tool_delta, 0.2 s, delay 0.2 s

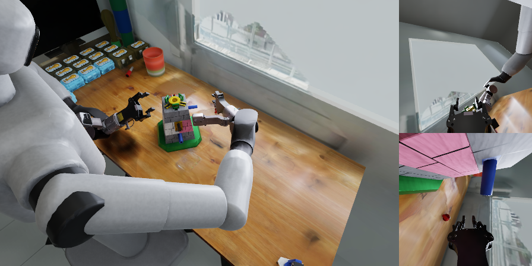R 67 620 683, -33 31 89, -9 -95 30, 22. L -180 506 537, 83 -55 8, 36 44 -82, 51. Camera 735, 0 78 62, 100 0 0

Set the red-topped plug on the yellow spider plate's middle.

R495484504521505472501 L456487462509472480501
